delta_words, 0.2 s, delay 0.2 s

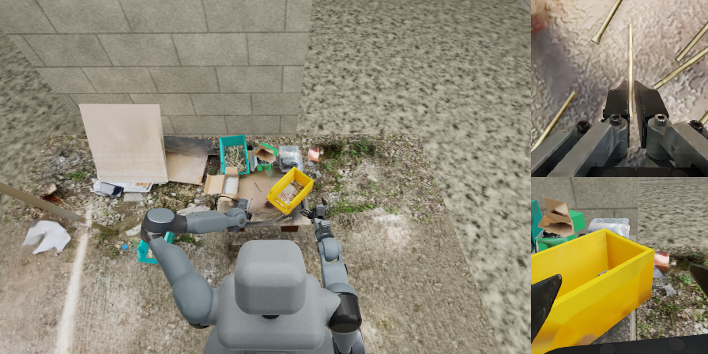R 216 1237 653, -14 25 96, 99 -1 15, 101. L -123 1402 655, 8 86 50, 96 7 -28, 6. Camera 1416, -1 84 54, 100 1 0

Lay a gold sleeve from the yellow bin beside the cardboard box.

L left 1 near 1 tipaway 0 open 12
